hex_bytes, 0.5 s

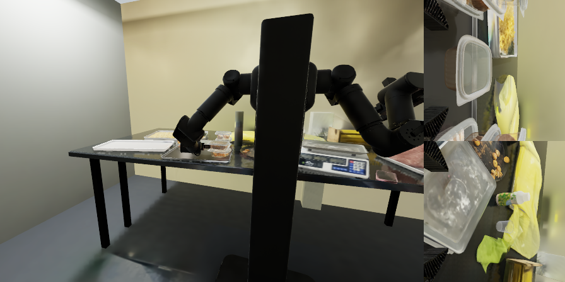R 820 103 1008, -7 57 82, 100 3 6, 105. L -71 354 1446, 17 23 96, 98 0 -18, 105. Camera 391, 0 21 98, 100 -1 0

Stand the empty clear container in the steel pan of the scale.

8008008008008008000007B180580481F7FE7FA00A
